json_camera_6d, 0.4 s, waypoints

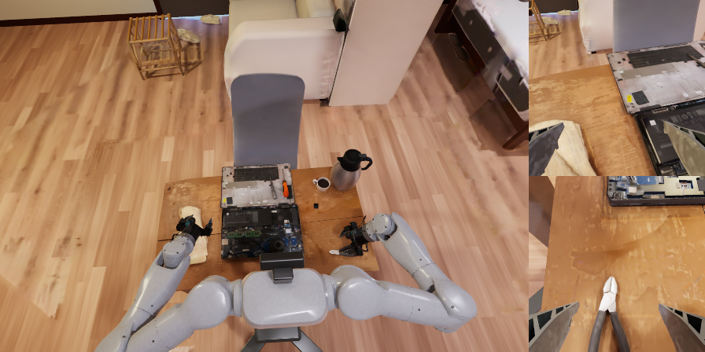R 341 300 1201, -47 46 75, -3 -86 51, 64. L -272 187 1191, 16 -42 89, 98 14 -10, 83. Camera 1285, -2 -50 -87
{"right": {"position": [0.341, 0.300, 1.201], "rotation": [-0.880, -0.222, -0.420, -0.027, -0.860, 0.510], "gripper": 0.064}, "left": {"position": [-0.272, 0.187, 1.191], "rotation": [0.084, -0.896, -0.436, 0.984, 0.142, -0.104], "gripper": 0.083}}

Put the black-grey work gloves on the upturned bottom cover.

{"right": {"position": [0.363, 0.318, 1.193], "rotation": [-0.871, -0.178, -0.458, -0.088, -0.861, 0.501], "gripper": 0.066}, "left": {"position": [-0.272, 0.187, 1.191], "rotation": [0.084, -0.896, -0.436, 0.984, 0.142, -0.104], "gripper": 0.083}}
